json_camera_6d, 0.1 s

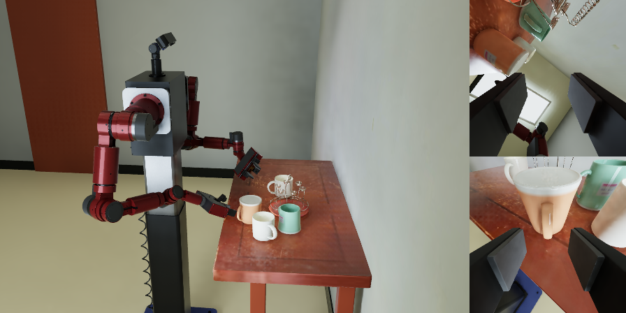R -22 230 1792, 74 32 59, 51 29 -81, 44. L 91 70 1976, 26 34 -91, 60 -79 -12, 44. Camera 904, 0 -94 -34
{"right": {"position": [-0.022, 0.230, 1.792], "rotation": [0.434, -0.899, -0.051, 0.512, 0.293, -0.808], "gripper": 0.044}, "left": {"position": [0.091, 0.070, 1.976], "rotation": [0.757, 0.513, 0.404, 0.601, -0.790, -0.123], "gripper": 0.044}}

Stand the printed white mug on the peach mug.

{"right": {"position": [-0.022, 0.230, 1.792], "rotation": [0.434, -0.899, -0.051, 0.511, 0.292, -0.809], "gripper": 0.044}, "left": {"position": [0.138, 0.060, 2.003], "rotation": [0.966, -0.017, 0.258, 0.127, -0.838, -0.531], "gripper": 0.043}}
